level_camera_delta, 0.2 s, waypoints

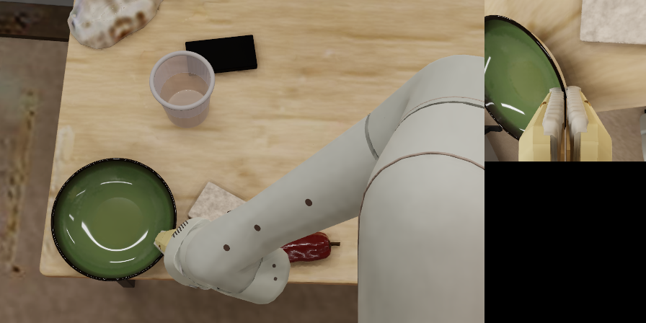R -122 1038 221, -46 85 27, 74 53 -41, 7. Camera 1089, 0 94 33, 100 0 0

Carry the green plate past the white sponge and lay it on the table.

R499516499499500500493
